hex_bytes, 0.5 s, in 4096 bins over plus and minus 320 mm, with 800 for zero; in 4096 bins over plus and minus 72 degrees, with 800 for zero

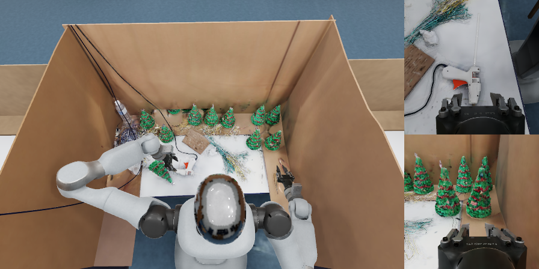R 445 1229 424, -2 46 89, 100 1 2, 31. L -169 1214 427, 35 94 -3, -7 0 -100, 58. Camera 1354, -1 89 46, 100 2 0

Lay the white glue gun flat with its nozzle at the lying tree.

done
